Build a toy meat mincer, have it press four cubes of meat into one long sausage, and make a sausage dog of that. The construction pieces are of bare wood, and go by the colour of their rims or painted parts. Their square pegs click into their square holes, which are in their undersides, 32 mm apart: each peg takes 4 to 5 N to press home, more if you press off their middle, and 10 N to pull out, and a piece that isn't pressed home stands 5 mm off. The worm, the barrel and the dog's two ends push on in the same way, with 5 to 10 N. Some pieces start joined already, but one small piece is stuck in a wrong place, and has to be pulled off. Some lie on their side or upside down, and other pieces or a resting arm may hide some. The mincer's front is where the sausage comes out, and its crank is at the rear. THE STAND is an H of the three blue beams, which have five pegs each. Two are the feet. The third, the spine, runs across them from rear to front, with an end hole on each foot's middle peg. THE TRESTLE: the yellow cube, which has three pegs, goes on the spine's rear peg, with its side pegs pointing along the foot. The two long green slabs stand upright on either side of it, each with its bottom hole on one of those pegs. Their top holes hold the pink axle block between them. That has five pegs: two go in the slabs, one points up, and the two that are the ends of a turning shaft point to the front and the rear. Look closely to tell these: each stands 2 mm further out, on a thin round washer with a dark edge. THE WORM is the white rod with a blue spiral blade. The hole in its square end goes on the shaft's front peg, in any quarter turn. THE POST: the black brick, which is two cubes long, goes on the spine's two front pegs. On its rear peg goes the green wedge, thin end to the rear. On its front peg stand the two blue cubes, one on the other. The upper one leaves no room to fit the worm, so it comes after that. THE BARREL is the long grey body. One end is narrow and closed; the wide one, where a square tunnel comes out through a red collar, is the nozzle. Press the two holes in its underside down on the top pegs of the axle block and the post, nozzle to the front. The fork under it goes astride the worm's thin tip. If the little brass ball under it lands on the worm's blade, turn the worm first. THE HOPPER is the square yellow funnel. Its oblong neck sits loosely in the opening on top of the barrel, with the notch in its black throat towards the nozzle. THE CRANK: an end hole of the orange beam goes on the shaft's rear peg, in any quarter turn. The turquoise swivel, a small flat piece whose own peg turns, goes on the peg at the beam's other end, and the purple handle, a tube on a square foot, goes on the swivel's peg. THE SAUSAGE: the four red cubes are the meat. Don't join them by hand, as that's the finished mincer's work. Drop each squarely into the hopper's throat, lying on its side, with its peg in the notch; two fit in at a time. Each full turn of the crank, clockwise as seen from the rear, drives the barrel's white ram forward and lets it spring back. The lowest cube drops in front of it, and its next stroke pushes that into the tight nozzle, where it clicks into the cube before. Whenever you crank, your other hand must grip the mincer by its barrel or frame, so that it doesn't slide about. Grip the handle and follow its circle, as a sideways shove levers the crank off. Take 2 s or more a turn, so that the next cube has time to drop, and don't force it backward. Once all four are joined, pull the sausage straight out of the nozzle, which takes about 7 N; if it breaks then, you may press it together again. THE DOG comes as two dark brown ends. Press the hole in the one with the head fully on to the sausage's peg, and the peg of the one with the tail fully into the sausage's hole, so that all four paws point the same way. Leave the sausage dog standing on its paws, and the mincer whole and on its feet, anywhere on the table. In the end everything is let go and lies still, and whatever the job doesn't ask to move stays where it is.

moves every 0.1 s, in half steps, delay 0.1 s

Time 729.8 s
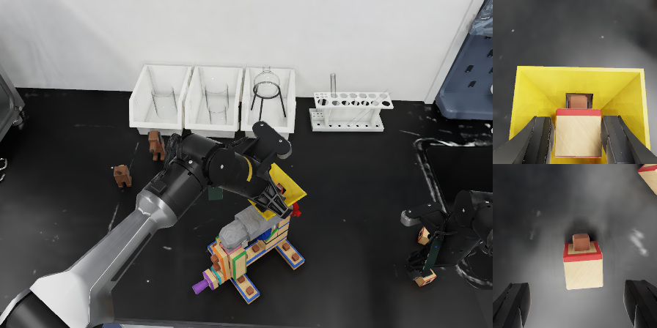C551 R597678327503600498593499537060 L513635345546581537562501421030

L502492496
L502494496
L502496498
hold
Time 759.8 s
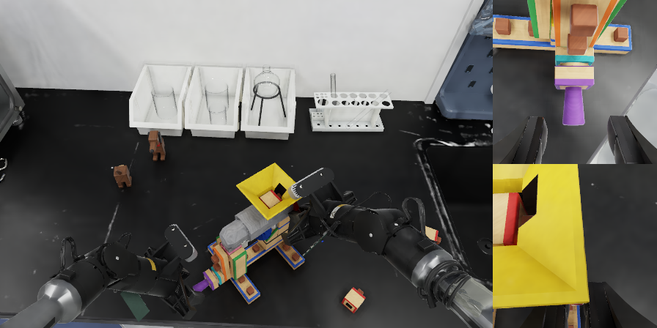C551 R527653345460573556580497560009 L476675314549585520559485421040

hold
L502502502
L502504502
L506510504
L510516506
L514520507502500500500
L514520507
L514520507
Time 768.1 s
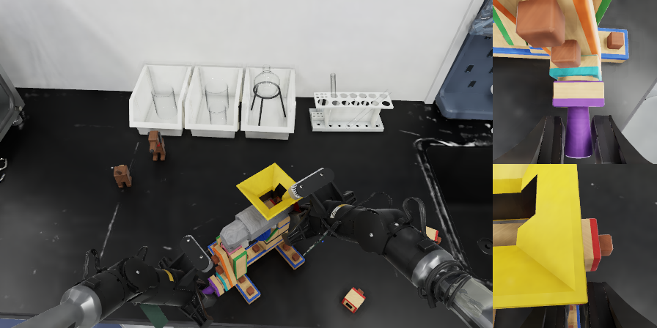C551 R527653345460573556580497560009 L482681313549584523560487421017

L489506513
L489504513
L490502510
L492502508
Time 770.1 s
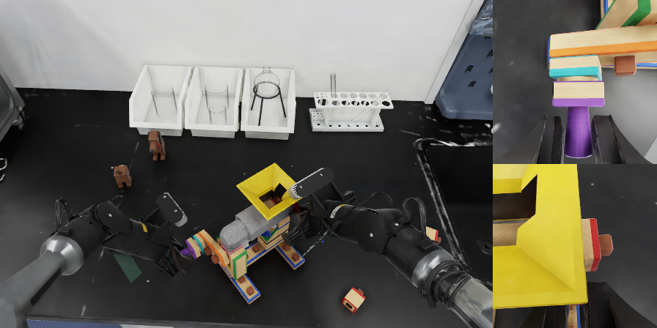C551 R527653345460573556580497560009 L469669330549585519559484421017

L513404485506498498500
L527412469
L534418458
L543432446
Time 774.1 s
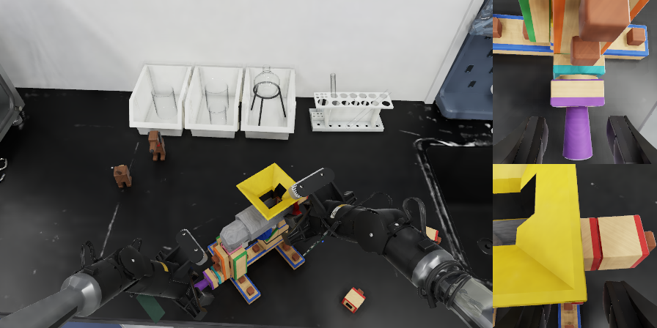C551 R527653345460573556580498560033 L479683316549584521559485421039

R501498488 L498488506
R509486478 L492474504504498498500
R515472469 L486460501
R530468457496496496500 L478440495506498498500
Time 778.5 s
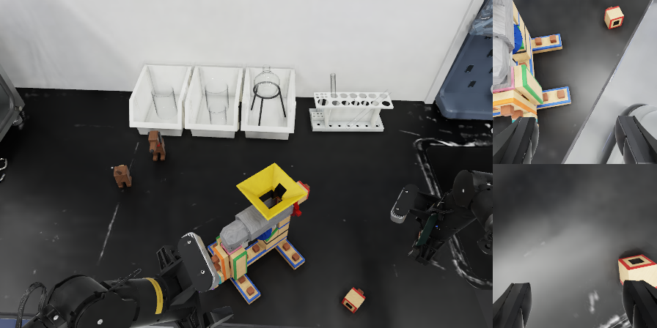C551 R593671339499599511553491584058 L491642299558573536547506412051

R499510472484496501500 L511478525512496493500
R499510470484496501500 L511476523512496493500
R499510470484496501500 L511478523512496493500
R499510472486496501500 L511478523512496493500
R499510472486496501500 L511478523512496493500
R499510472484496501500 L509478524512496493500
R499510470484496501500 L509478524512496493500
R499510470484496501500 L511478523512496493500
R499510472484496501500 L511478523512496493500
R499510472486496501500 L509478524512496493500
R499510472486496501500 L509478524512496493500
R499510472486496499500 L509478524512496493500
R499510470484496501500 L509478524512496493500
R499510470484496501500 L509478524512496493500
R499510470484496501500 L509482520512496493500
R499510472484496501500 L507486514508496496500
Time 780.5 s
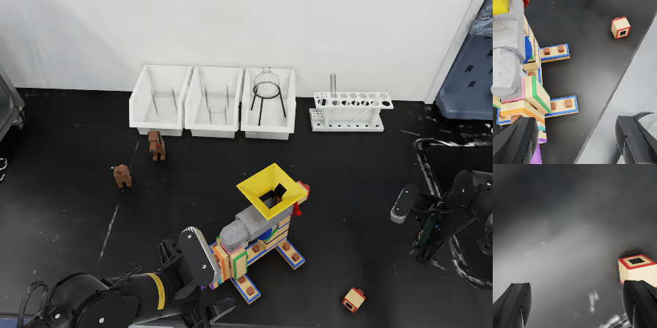C551 R593671339499599511553491584058 L492640302559570540548509413051

R499510470484496501500 L502496504
R499510470484496501500 L502496504
R499510472486496501500 L502496504
R499510472486496501500 L502496504
R499510472484496501500 L502498502
R499510470484496501500
R499510472484496501500
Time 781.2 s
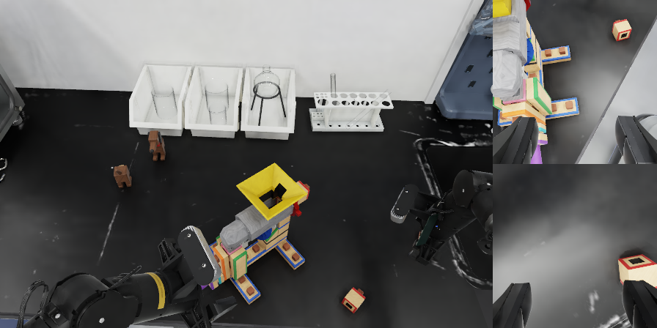C551 R593671339499599511553491584058 L492639302559569541549509413051

R499510472486496499500
R499510472486496499500
R499510472486496501500
R499510470484496501500
R499510470484496501500
R499510470484496501500
R499510472484496501500
R499510472486496501500
R499510472486496501500
R499510472486496499500
R499510470484496501500
R499510470484496501500
R499510470484496501500
R499510472484496501500
R499510472486496501500
R499510472486496501500
R499510472486496501500
R499510470484496501500
R499510470484496501500
R499510474486496501500
R499508478488496499500
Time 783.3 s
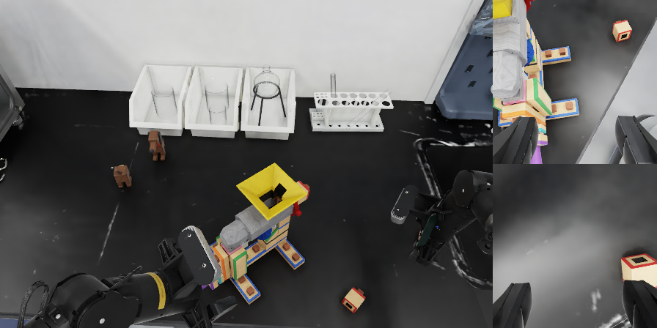C551 R593672338499600510552492585058 L492639302559569541549509413051

R499508480488496499500
R499508480488498501500
R499508480490498500500
R499508482490496500500
R499508482490496500500
R499508480490498500500
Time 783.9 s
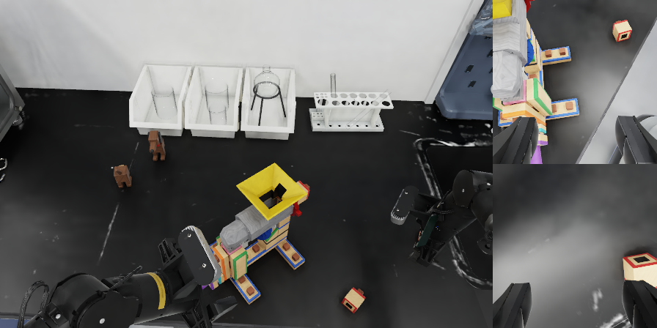C551 R593672338499600509552493585058 L492639302559569541549509413051

R499508482490498500500
R499508482490498500500
R499508480490498500500
R499508480490498500500
R499508480490498500500
R499508480490498500500
R499508480490498500500
R499508482490498500500
R499506488492498500500
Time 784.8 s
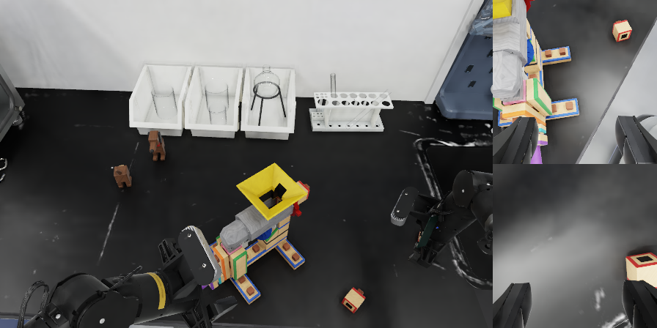C551 R593672337499600507551495586058 L492639302559569541549509413051

R502504492
R502504496
R502502496
hold
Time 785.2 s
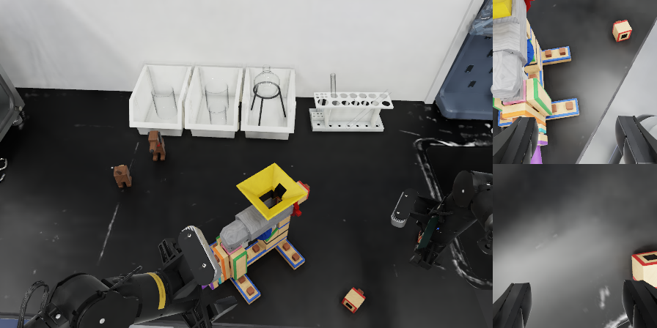C551 R593672336498600506551496586058 L492639302559569541549509413051

hold
hold
hold
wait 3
R506500510502500498500 L502500500
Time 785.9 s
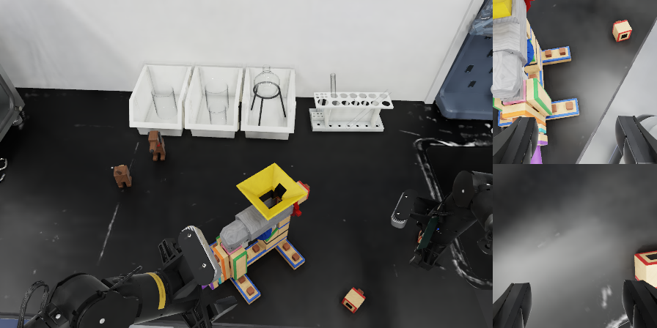C551 R593672336498600505551497586058 L492639302559569541549509413051

R515500519504498496500 L504500498498498500500
R534500538504496494500 L514506499494494502508
R551500556504494494500 L524510501490488502508
R540498542504496494500 L520508503492490502500
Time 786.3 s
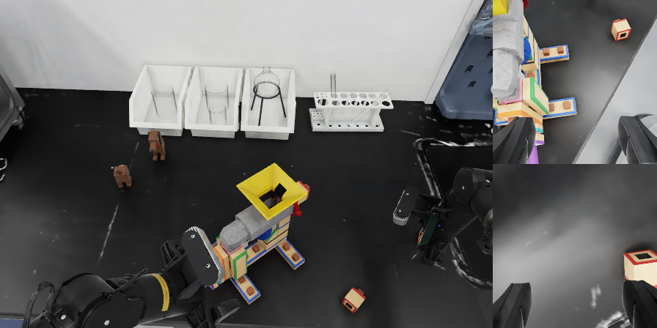C551 R597673341500600505549495587058 L494641302558571540551507414058

R542502544506496494500 L524510505494488502500
R545502552508496494500 L530512505494488502500
R547502556508496494500 L532512504494488502500
R540504548506496494500 L544522508494486502500
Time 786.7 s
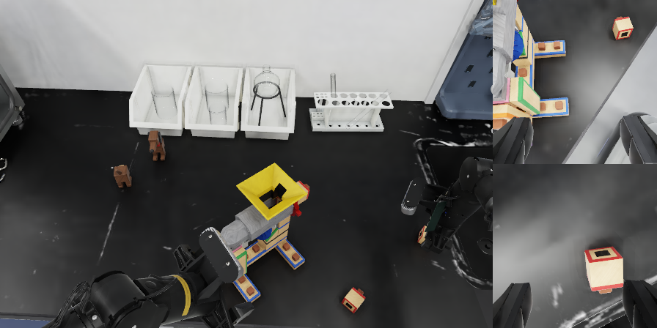C551 R604676349503600507547492588058 L499644302553575540556503418059

R532506539504498496500 L555528511494484504500
R521502527504498496500 L547524512496486504500
R513496517 L541520512498490504500
R506490510 L534516508500494502500
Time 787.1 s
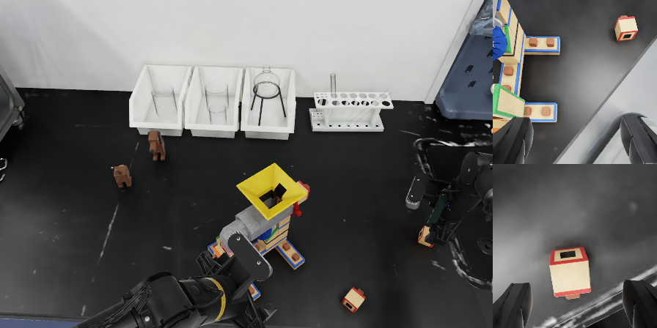C551 R608679353504600507546492588058 L508650303547579539563501422059

R504488508 L532512506502496502500
R504486508 L526508507504496502500
R504486508 L520502507504496502500
R504486508 L514498507
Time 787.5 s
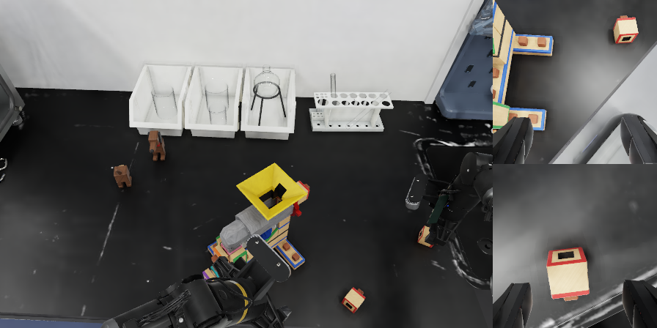C551 R608680353504600506546493588058 L513654303545580539565500424059

R504486508506500498500 L506492506506500500500
R502484508506500498500 L504492506506500500500
R502484508506500498500 L506492506506500502500
R502484510506500498500 L508494506506500502500
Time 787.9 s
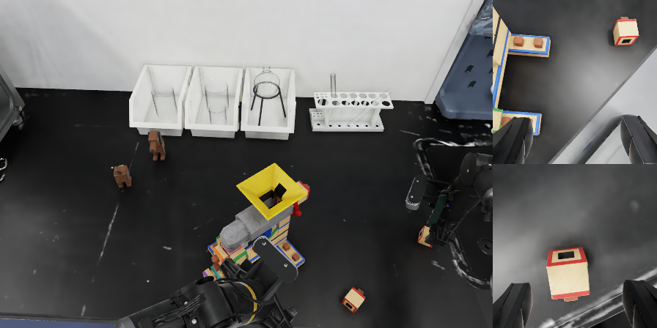C551 R608680353504600506546493588058 L515656303544581539566500425059

R502484510506500498500 L508494506506500502500
R502482508506500498500 L502490506506500500500
R502482506506500498500 L498486504508502500500
R502482506506500498500 L496482504508502500500
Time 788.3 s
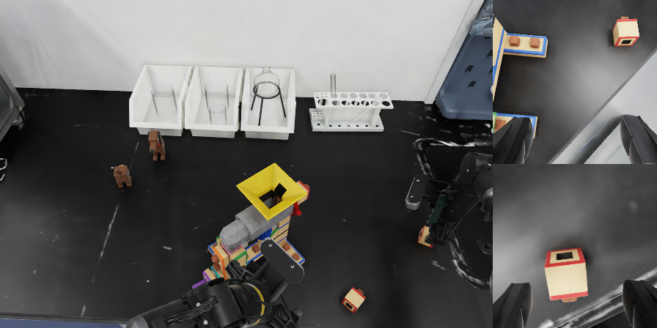C551 R608680353504600506546493588058 L517657304544581539567500426059

R502482506506500498500 L494482504508502500500
R502482506506500498500 L492484504506502502500
R502482506506500498500 L492484504506502502500
R502484506 L492484504508502502500
R500484506 L492484504508502502500
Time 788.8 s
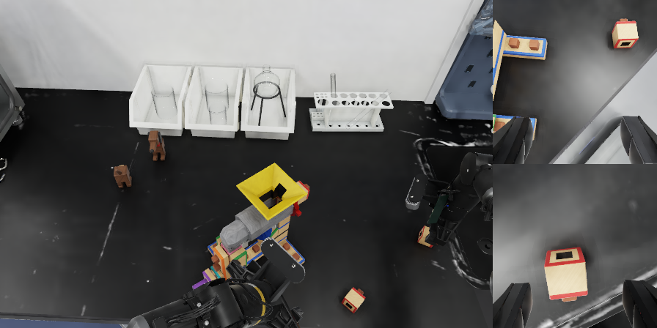C551 R609680353505600506546492588058 L518657304544581539567500426059

R500488504 L492484504506502502500
R500490504 L492484502506502502500
R500490504 L492484502506502500500
R500490504 L490484502506502500500
R500490504 L490484502506502502500
R500492504 L490484502506502502500
R500492502 L490484502506502502500
R500492502 L490486502506502502500
R500492502 L490484502506502502500
R500492502 L492486502506502500500
R500492502 L492486502
R500494502 L492486502
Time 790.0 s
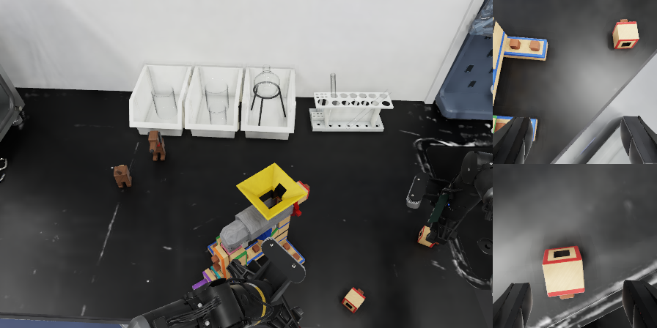C551 R609679354505600507546491588058 L518657304544581540567501426059

R500494502 L492486502
R500494502 L492486502
R500496502 L492488502
L494492500
L494498500
L496500500
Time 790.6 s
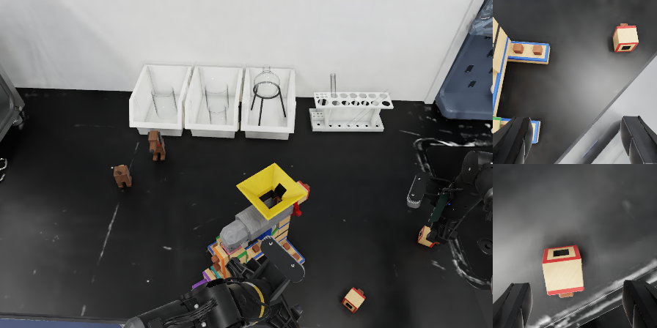C551 R609678354505600508546491588058 L517655304544580541567501425059

L496500500
L496500498
L496500498
L496500500
L496502500
L496502500
L496502498
L496502498
R498504500 L504502502
R498510498498500502500 L514504501
R498510498 L542514504498496502500
R498508498 L566526507496494502500
R498508498 L560530507496494502500
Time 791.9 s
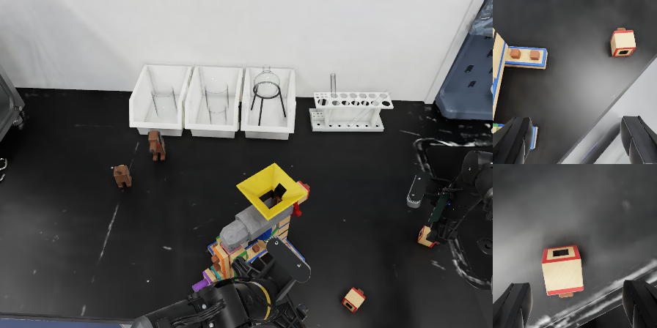C551 R609678354505600508546491588058 L523656305544579542567502426059

R498510498 L562532507498494500500
R498508498 L568530507
R498508498 L580530508500496496500
R498508498 L560520507
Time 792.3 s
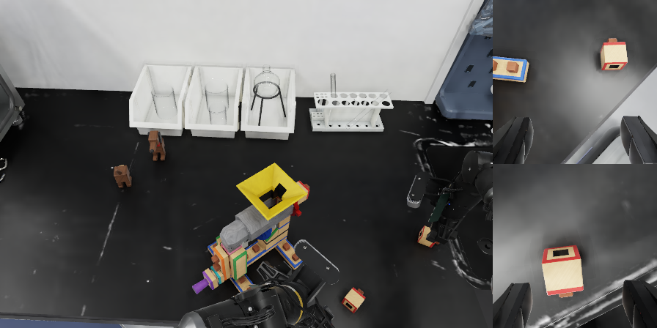C551 R609678354505600508546491588058 L534663306542581542569501427059

R498508498 L560520507
R498508498 L562518507502498494500
R498508498 L564518505504498494500
R498508498 L556514503504498494500
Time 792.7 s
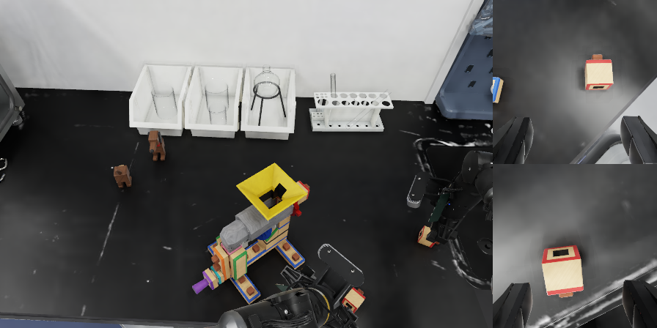C551 R609678354505600508546491588058 L544668307543580542569500428059

R500508498 L546508506502498494500
R500508498 L536504506502498494500
R500508498 L528500507502498494500
R498508498 L524496505
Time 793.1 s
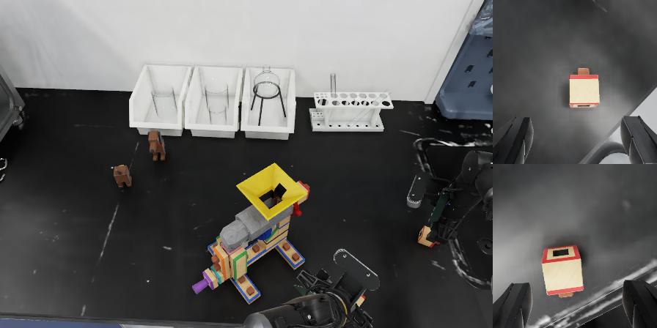C551 R609678354505600508546491588058 L550673308544579542570499429059

R498508498 L520492503
R500508498 L518490503
R500506498 L516486501
R500506498 L514488503
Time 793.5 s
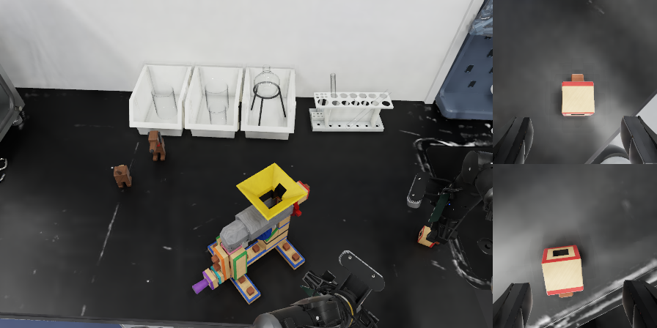C551 R609679354505600508546491588058 L553675308544579542570499429059

R498506498 L514488505504500496500
R500508498 L510486504
R500506498 L506482502
R500506498 L504478500
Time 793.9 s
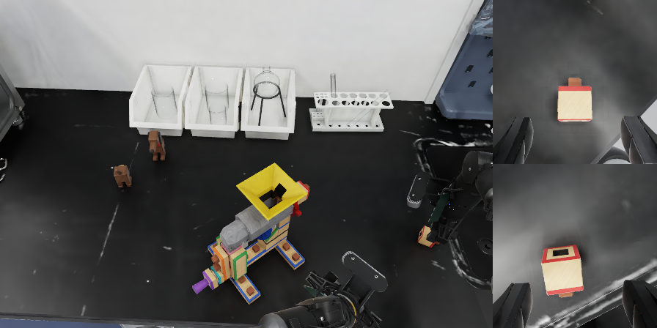C551 R609679354505600508546491588058 L554677309544579543570499429059

R498506498 L504478500
R498506498 L502478500
R498506498 L502478502
R498506498 L502478502
R498506498 L502478500
R500506498 L502478500
R500504498 L502478500
L502478502
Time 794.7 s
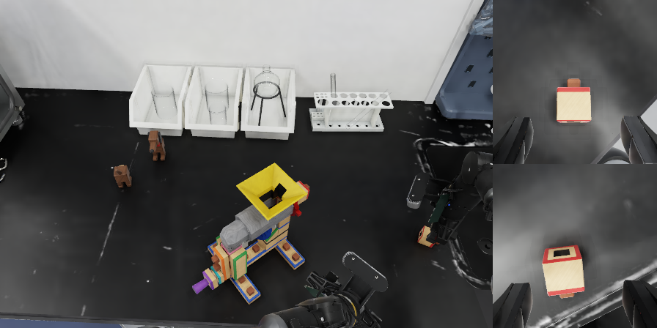C551 R609679353505600507546491588058 L554676309544579543570499429059

L502478502
L502480500
L502480500
L502480500
L500480500
L500480500
L500480500
L500482500
L500480500
L500482500
L500482500
L500482500
L500482500
L500484500
L500488500
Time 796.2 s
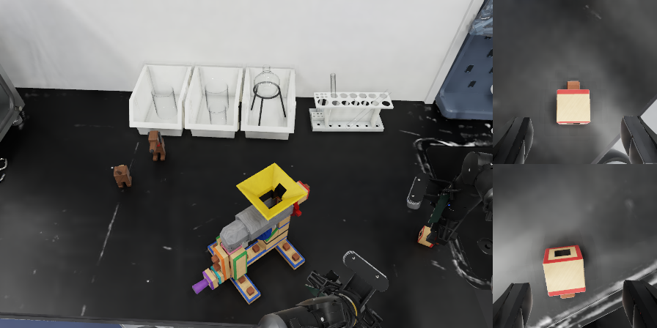C551 R609679353505600507546492588058 L555675309545578543570499429059

L500494500
hold
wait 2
L500510502
L502520504500498502500
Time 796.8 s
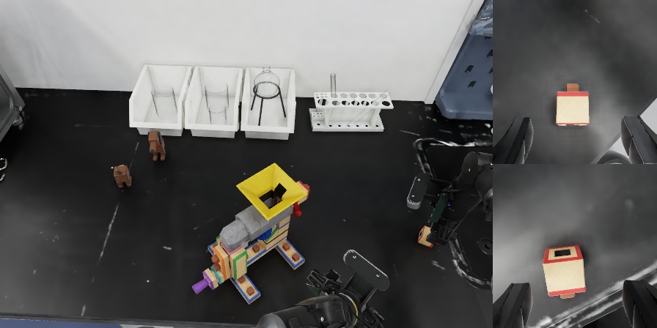C551 R609679353505600507546492588058 L555674309545578544570499429059

L506532508498500504500
L509544512
L506542510
L508540508
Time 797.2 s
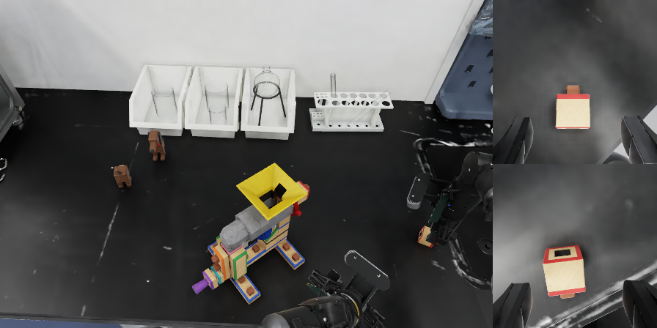C551 R609679353505600507546492588058 L556678310544578544571500429059

L511534512
L511532514500500502500
L509530512
L507528514
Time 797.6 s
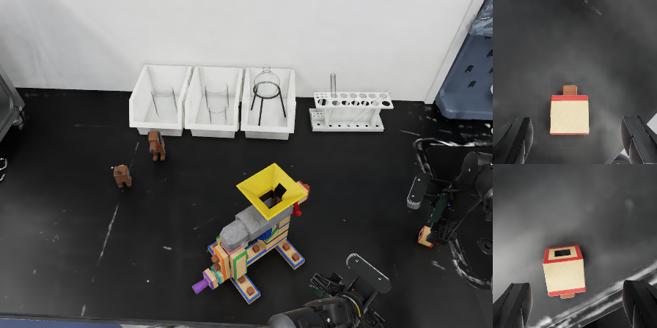C551 R609679353505600507546492588058 L557681310544579543570500429059

L507526514
L509524514
L505520512
L503518512
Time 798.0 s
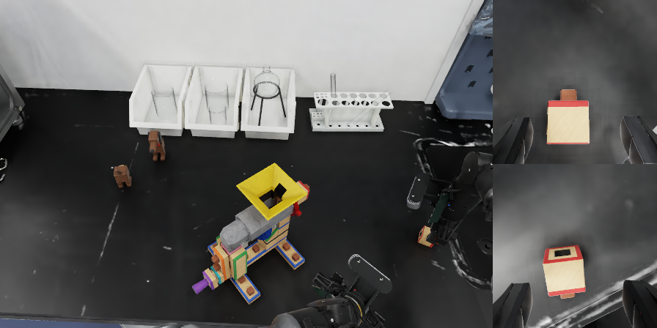C551 R609679353505600507546492588058 L559683311543579543570501429059

L503516512
L500514510
L500512508
L498512508
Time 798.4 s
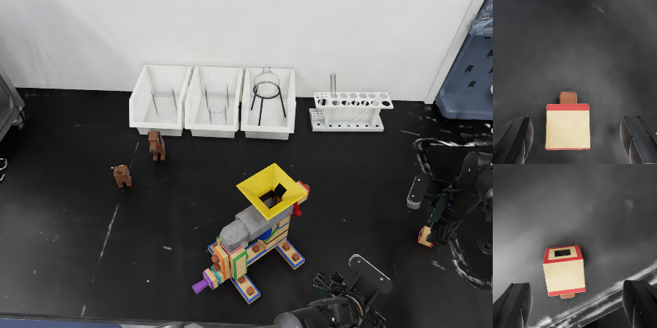C551 R609679353505600507546492588058 L559684312543579544570501429059

L498512508
L498510508
L498512508
L498512508
L498512506
L498512506
L498510508
L498510506
L498512506
L498512506
L498514510
L497520512
L497518512
L496516510
L496514508
L496514506
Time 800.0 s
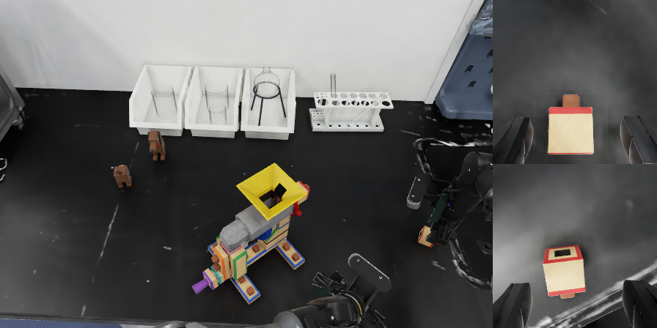C551 R609679353505600507546492588058 L559685313544579544570500429059

L496514506
L496514506
L496514508
L496514506
L496514506
L496514506
L496514506
L496514506
L496514506
L496514506498500502460
L496512506498500502460
L498508504498500502460
L500506500498500500471
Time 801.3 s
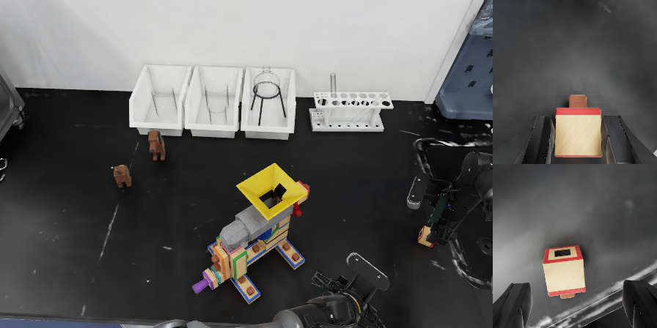C551 R609679353505600507546492588058 L559686313543579544571500429030

L498506500498500500471
L498506500498500502471
L498506500
L498506500
L498506500
L498506500
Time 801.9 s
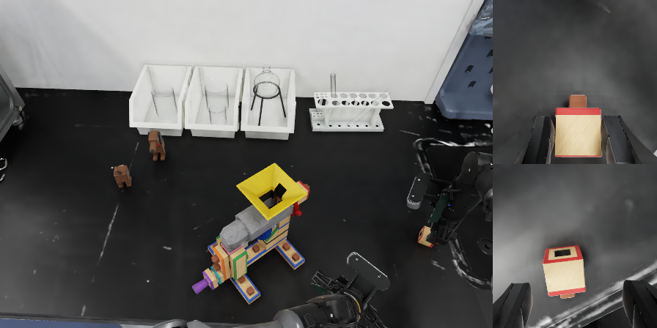C551 R609679353505600507546492588058 L559686313543579543570500429030

L498506500
L498506500
L498504500
L498504500
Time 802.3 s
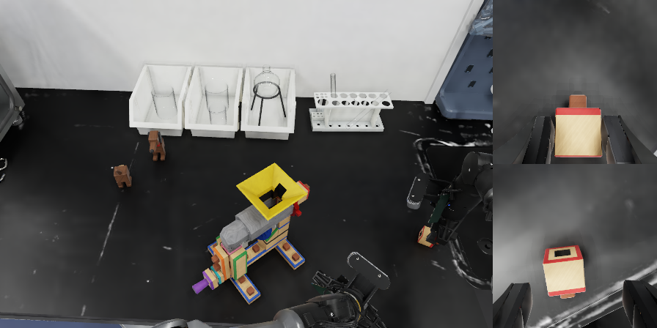C551 R609679353505600507546492588058 L559686314543579543570500429030

L496504500
L498504500
L498504500
L496504500
L496504500
L496504500
L496504500
L496504500
L498504500
R500504502500498500500 L498504498
R500506502 L498504500
R498514504496494500500 L498504500
R498520504496492500500 L498504498
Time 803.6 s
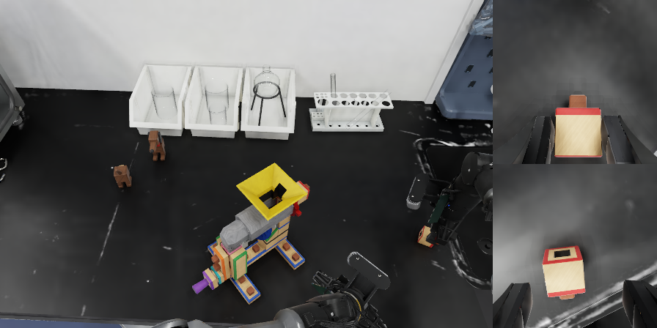C551 R609680353504600507545492589058 L559686314543579543570500429030

R498524502494492500500 L498504498
R496522502494494502500 L498504500
R496518502496496502500 L498504500
R498510502 L498504500
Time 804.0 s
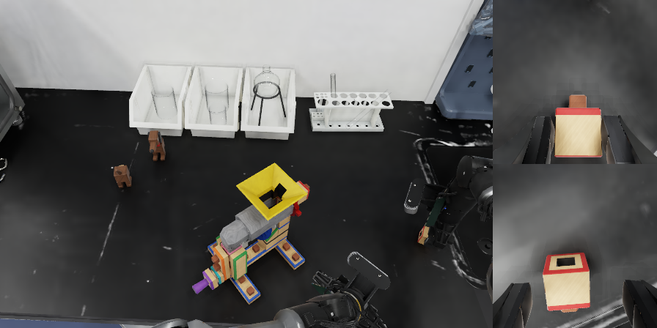C551 R609685353503600503542496590058 L559686314543579543570500429030

R498508502498498500500 L498504500
R498510500 L498504500
R498512498496500500500 L498504500
R498510498 L498504500
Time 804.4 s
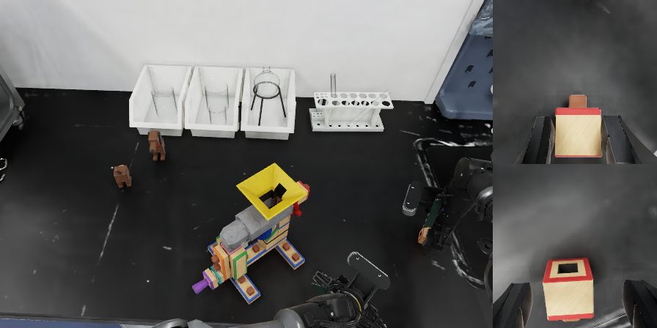C551 R609687353503600502542497591058 L559686314543579543570500429030

R498508498 L498504498
R498508500498500500500
R498506498
R498502498
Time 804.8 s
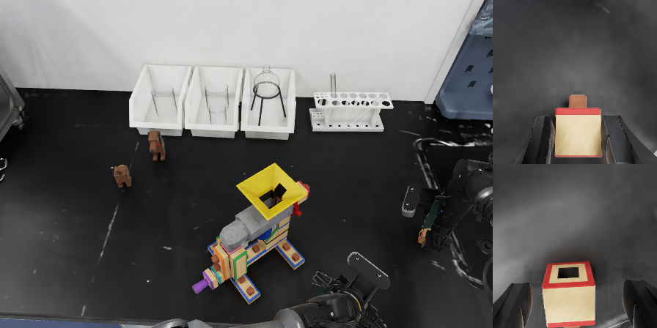C551 R609688353503600501542498591058 L559686314543579543570500429030

hold
hold
hold
hold
R498500500498500500460
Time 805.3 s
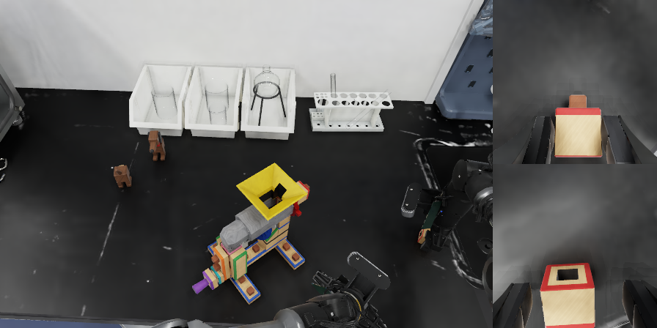C551 R609689353503600501542498591058 L559686314543579543570500429030

R498500500498500500460
R498498500498500500460
R498498500500500500470
R498498498500500500470
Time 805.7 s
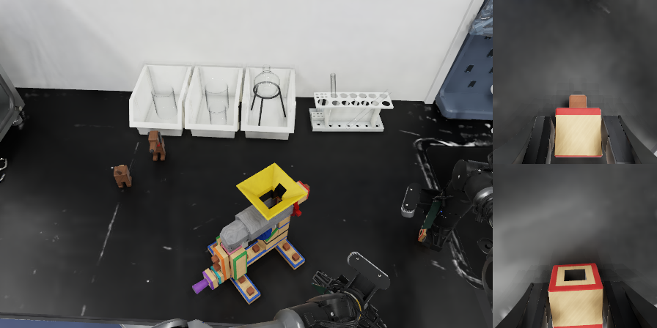C551 R609689353503600501542498591031 L559686314543579543570500429031

R498498498500500500471
hold
R498498498
R498498500
R498498500
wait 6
R498494502 L498496500
R500490504502500500490 L498490500
R494474504506496498490 L490474498
R488458507508492498490 L478458497498500502490
R474450497508486496490 L456446494496498504490
R461450488506478496490 L440432495496496502490
